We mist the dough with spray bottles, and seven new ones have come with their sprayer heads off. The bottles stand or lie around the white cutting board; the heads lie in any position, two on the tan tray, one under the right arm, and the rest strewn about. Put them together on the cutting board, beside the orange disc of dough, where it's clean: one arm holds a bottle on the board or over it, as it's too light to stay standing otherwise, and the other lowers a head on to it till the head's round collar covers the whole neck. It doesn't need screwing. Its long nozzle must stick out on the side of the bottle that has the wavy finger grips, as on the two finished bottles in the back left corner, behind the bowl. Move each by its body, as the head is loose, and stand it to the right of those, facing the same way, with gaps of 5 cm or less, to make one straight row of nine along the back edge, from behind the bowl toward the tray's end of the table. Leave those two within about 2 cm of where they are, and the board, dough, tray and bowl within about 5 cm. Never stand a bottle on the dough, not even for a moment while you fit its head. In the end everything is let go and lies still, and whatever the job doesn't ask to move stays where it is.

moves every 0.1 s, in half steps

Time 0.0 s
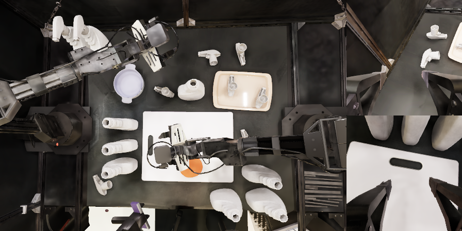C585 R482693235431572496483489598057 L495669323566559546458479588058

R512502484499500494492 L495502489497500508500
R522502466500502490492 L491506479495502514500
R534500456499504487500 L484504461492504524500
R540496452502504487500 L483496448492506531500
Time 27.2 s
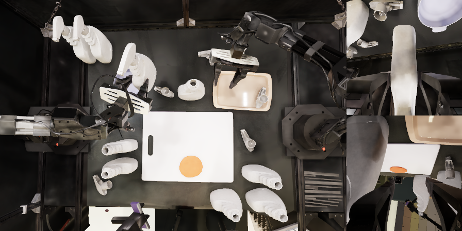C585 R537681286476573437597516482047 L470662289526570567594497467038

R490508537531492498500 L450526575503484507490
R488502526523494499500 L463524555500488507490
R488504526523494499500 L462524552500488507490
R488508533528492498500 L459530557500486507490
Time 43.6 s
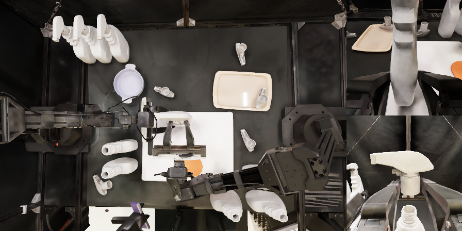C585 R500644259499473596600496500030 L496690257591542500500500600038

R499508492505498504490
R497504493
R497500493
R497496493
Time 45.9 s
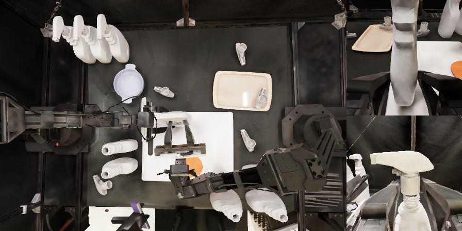C585 R499651259494477597600496506030 L496689257591542500500499600038

R505512504
R503514502
R503516502
R503522502
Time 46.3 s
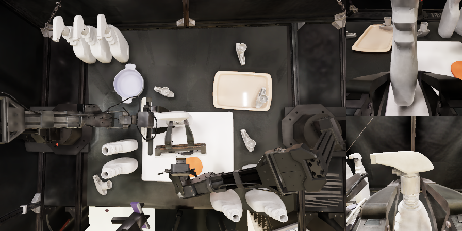C585 R500652260494477597600497506030 L496689257591542500500499600038

R502522501
R502522501
R503522502
R503522502
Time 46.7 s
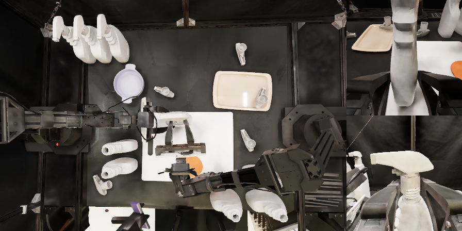C585 R500655260494477597600498506030 L496690257591542500500499600038

R503526502
R503528502
R503528502 L503496500
R504520505 L503498500
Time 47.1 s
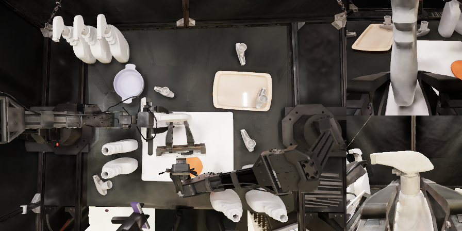C585 R500657259493477597600497506030 L495690257591542500500500600038

R503512507 L503498500
R504508505
R504508505
R503508507
R504508508
R502506504
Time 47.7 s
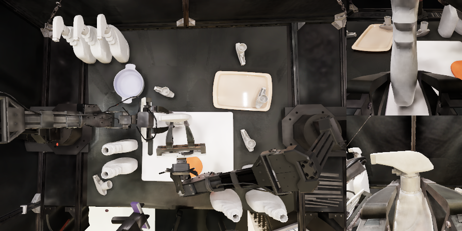C585 R500658259493477597600496506030 L495690257591542500500500600038

R502504504
R502504504
R502504504
R502502504
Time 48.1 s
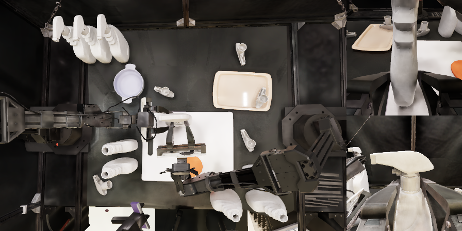C585 R500658259493477597600496506030 L495690257591542500500500600038

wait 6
R500500500500500500518
R498500499500498500518
R498500499500498500515
R500496497 L495504504
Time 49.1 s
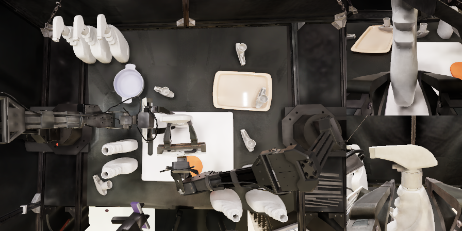C585 R500660260493478597600495506047 L496689256591541500501499600038

R499494494 L495504504
R499492494 L495504504
R500498473 L495504504
R502502452 L496504502
R507506439496500502500 L496504502
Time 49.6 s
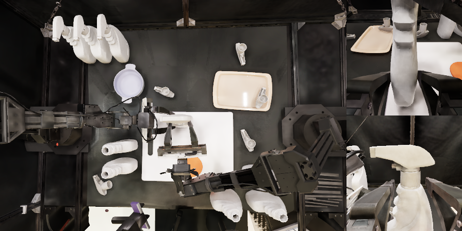C585 R501660257494477597600496505047 L496689256591541500501499600038

R512508429490500500500 L496504502
R526502437474502501500 L496482505
R538496448464506501500 L495460506
R544484456459506505500 L492444529498486499490
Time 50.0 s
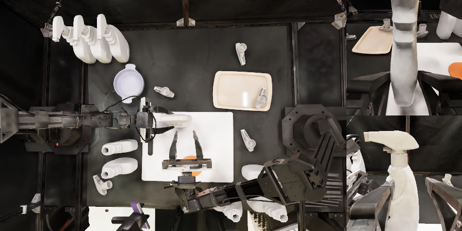C585 R506661248496492600600496503047 L495686257591542500500499600038

R548478458458506507500 L490440552498472499490
R536484467469504505500 L495450548498474499490
R541488463466504505500 L494456550498472499490
R549488459461504506500 L492454559500470497490
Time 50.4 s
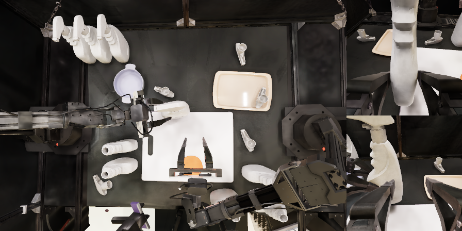C585 R513659243500514599600500500047 L492678265589542515485498599038

R558486451455504507500 L489454563497466498490
R562488446455504507500 L486456564495464496490
R561490443454504506500 L484462567494462495490
R564490443454504506500 L481464570494460495490
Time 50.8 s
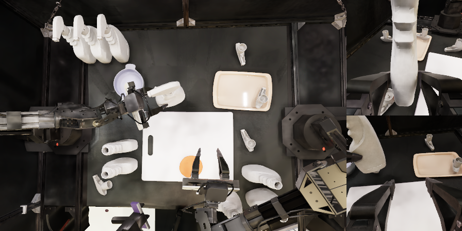C585 R523657234503540591600504495047 L489672276585542533465498594038

R564490443456502506500 L476466577495458496490
R561490443456502506500 L473470582496456495490
R543494457470500503500 L482476559496466495490
R544496456470500503500 L479482559498466496490
